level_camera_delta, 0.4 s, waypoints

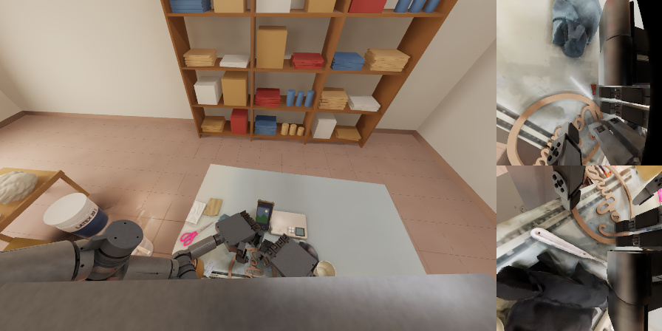R 95 820 152, -16 98 -10, -1 -10 -99, 91, tips -105 -28 156, -156 -123 150, -136 -146 145, -51 -80 42, -34 -101 42. L -10 803 231, 3 95 -30, 26 28 92, 67, tips -108 46 148, -133 115 147, -110 135 147, -47 84 41, -28 104 41. Base. Camera 840, -1 74 68, 100 1 0

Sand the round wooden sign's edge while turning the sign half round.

R500500500500500500498t500500500i500500501r500500500l500500500 L496500499500500500499t500500500i500500500m499501500r500500499l500500500 B500500500
